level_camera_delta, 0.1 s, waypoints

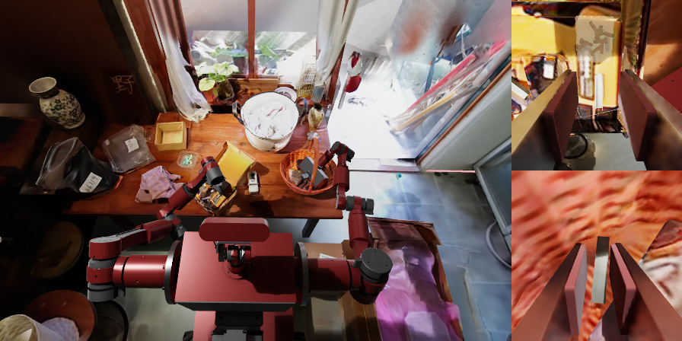R 248 1327 687, -55 74 -38, -50 6 86, 16. L -168 1237 612, 4 100 5, 79 -1 -61, 28. Camera 1350, 1 86 51, 100 -1 0

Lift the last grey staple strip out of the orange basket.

R500499501500500501499 L502494501500499499501
